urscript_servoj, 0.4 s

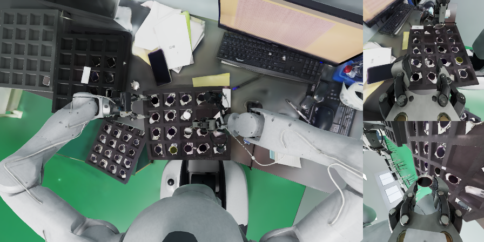R joints 24 -54 -52 -110 74 -6 15, 327 -7 130, 0 78 -62, 2 -62 -78, 37. L joints -13 -38 51 -79 50 -40 52, 396 190 156, 0 -92 -39, -100 0 -1, 60. Camera 346 -75 991, -1 15 -99, -1 -99 -15
servoj([0.4198, -0.9375, -0.9162, -1.9174, 1.2835, -0.1070, 0.2621]) # right
rq_move(177) # right
servoj([-0.2287, -0.6623, 0.8962, -1.3757, 0.8767, -0.6895, 0.9121]) # left
rq_move(128) # left

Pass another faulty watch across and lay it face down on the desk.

servoj([0.1903, -0.9395, -0.7934, -1.7427, 1.2764, -0.3875, 0.3303]) # right
rq_move(192) # right
servoj([-0.0345, -0.7032, 0.8350, -1.3696, 0.8873, -0.5462, 1.1770]) # left
rq_move(129) # left
